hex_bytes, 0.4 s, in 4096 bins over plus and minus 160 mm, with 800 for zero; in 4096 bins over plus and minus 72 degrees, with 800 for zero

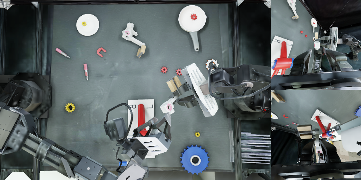R 114 596 8, -60 77 -21, 48 14 -86, 11. L 67 547 -49, 47 55 68, 57 -79 24, 44. Camera 832, -1 100 6, 100 1 0

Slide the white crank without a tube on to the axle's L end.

8037FE7FC800800800FFF8028077F77FF7FF7FA483
